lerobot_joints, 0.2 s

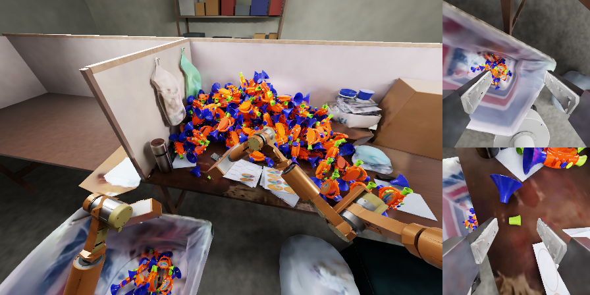R joints 1 80 64 -81 34 81 -10, 853 31 82, 34 48 -81, 82 -57 1, 42. L joints 19 100 -80 -111 13 120 -37, 669 288 -5, 29 -4 -96, 25 -96 12, 59. Base. Camera 401 -1 601, 76 0 -65, 0 -100 0
{"right_j1.pos": 1.3, "right_j2.pos": 80.1, "right_j3.pos": 63.7, "right_j4.pos": -80.8, "right_j5.pos": 33.7, "right_j6.pos": 81.2, "right_j7.pos": -9.9, "right_grip.pos": 50, "left_j1.pos": 19.3, "left_j2.pos": 99.8, "left_j3.pos": -80.1, "left_j4.pos": -111.2, "left_j5.pos": 13.3, "left_j6.pos": 119.6, "left_j7.pos": -37.3, "left_grip.pos": 70, "forward.pos": 0.0, "left.pos": 0.0, "turn_left.pos": 0.0}

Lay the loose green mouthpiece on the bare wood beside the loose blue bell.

{"right_j1.pos": -0.6, "right_j2.pos": 79.1, "right_j3.pos": 64.2, "right_j4.pos": -88.4, "right_j5.pos": 30.7, "right_j6.pos": 82.9, "right_j7.pos": -2.8, "right_grip.pos": 51, "left_j1.pos": 19.3, "left_j2.pos": 99.8, "left_j3.pos": -80.1, "left_j4.pos": -111.2, "left_j5.pos": 13.3, "left_j6.pos": 119.6, "left_j7.pos": -37.3, "left_grip.pos": 70, "forward.pos": 0.0, "left.pos": 0.0, "turn_left.pos": 0.0}
